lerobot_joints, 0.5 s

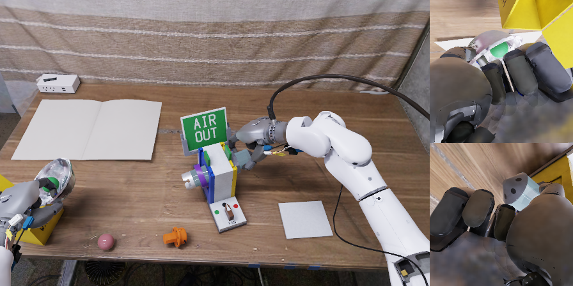R joints -31 -34 -22 -95 -43 23 48, 581 -95 126, -9 24 -97, -94 -33 0, 46, tips -17 -140 238, -16 -193 238, 4 -138 136, 28 -137 128, 36 -151 114. L joints 102 30 -18 -138 43 26 -8, 433 361 169, 44 -20 -87, 74 63 23, 0, tips -47 162 214, -46 168 215, -24 140 124, -1 144 121, 16 150 113. Camera 27 -1 824, 66 -2 -75, -1 -100 1
{"right_j1.pos": -31.1, "right_j2.pos": -33.9, "right_j3.pos": -22.1, "right_j4.pos": -94.8, "right_j5.pos": -43.4, "right_j6.pos": 22.9, "right_j7.pos": 47.9, "right_grip.pos": 49, "right_thumb_x.pos": -16.6, "right_thumb_y.pos": -139.5, "right_thumb_z.pos": 237.6, "right_index_x.pos": -15.6, "right_index_y.pos": -193.1, "right_index_z.pos": 237.9, "right_middle_x.pos": 3.6, "right_middle_y.pos": -138.4, "right_middle_z.pos": 136.0, "right_ring_x.pos": 28.4, "right_ring_y.pos": -136.7, "right_ring_z.pos": 127.7, "right_little_x.pos": 36.3, "right_little_y.pos": -150.9, "right_little_z.pos": 114.0, "left_j1.pos": 102.3, "left_j2.pos": 30.0, "left_j3.pos": -18.0, "left_j4.pos": -137.9, "left_j5.pos": 42.8, "left_j6.pos": 26.2, "left_j7.pos": -8.0, "left_grip.pos": 0, "left_thumb_x.pos": -46.6, "left_thumb_y.pos": 162.2, "left_thumb_z.pos": 214.3, "left_index_x.pos": -46.1, "left_index_y.pos": 168.5, "left_index_z.pos": 214.8, "left_middle_x.pos": -24.2, "left_middle_y.pos": 140.3, "left_middle_z.pos": 124.5, "left_ring_x.pos": -0.6, "left_ring_y.pos": 143.8, "left_ring_z.pos": 121.0, "left_little_x.pos": 16.0, "left_little_y.pos": 150.3, "left_little_z.pos": 113.2}

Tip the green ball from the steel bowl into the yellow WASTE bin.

{"right_j1.pos": -31.1, "right_j2.pos": -33.9, "right_j3.pos": -22.1, "right_j4.pos": -94.8, "right_j5.pos": -43.4, "right_j6.pos": 22.9, "right_j7.pos": 47.9, "right_grip.pos": 0, "right_thumb_x.pos": -16.8, "right_thumb_y.pos": -138.7, "right_thumb_z.pos": 237.7, "right_index_x.pos": -15.5, "right_index_y.pos": -192.9, "right_index_z.pos": 237.9, "right_middle_x.pos": 3.6, "right_middle_y.pos": -138.4, "right_middle_z.pos": 136.0, "right_ring_x.pos": 28.4, "right_ring_y.pos": -136.7, "right_ring_z.pos": 127.7, "right_little_x.pos": 36.3, "right_little_y.pos": -150.9, "right_little_z.pos": 114.0, "left_j1.pos": 102.4, "left_j2.pos": 21.7, "left_j3.pos": -27.4, "left_j4.pos": -127.9, "left_j5.pos": 20.5, "left_j6.pos": 7.1, "left_j7.pos": -4.2, "left_grip.pos": 0, "left_thumb_x.pos": -46.6, "left_thumb_y.pos": 162.2, "left_thumb_z.pos": 214.3, "left_index_x.pos": -46.1, "left_index_y.pos": 168.4, "left_index_z.pos": 214.8, "left_middle_x.pos": -24.2, "left_middle_y.pos": 140.3, "left_middle_z.pos": 124.5, "left_ring_x.pos": -0.6, "left_ring_y.pos": 143.8, "left_ring_z.pos": 121.0, "left_little_x.pos": 16.0, "left_little_y.pos": 150.4, "left_little_z.pos": 113.2}
